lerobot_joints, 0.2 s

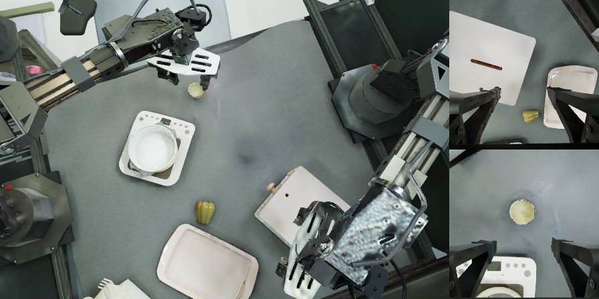R joints 19 30 -22 0 78 -37, -167 15 112, -1 4 -100, 55 84 3, 62. L joints 34 17 -13 0 86 -103, 241 98 183, 0 -1 -100, 72 -69 1, 60. Camera 150 -3 756, -21 6 -98, 33 95 -1
{"right_j1.pos": 19.3, "right_j2.pos": 30.4, "right_j3.pos": -22.3, "right_j4.pos": -0.1, "right_j5.pos": 78.1, "right_j6.pos": -36.7, "right_grip.pos": 97, "left_j1.pos": 34.3, "left_j2.pos": 16.6, "left_j3.pos": -13.2, "left_j4.pos": -0.1, "left_j5.pos": 85.8, "left_j6.pos": -103.2, "left_grip.pos": 94}

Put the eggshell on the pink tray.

{"right_j1.pos": 20.1, "right_j2.pos": 33.4, "right_j3.pos": -24.5, "right_j4.pos": -0.1, "right_j5.pos": 78.8, "right_j6.pos": -37.5, "right_grip.pos": 97, "left_j1.pos": 34.3, "left_j2.pos": 16.6, "left_j3.pos": -13.2, "left_j4.pos": -0.1, "left_j5.pos": 85.8, "left_j6.pos": -103.2, "left_grip.pos": 95}
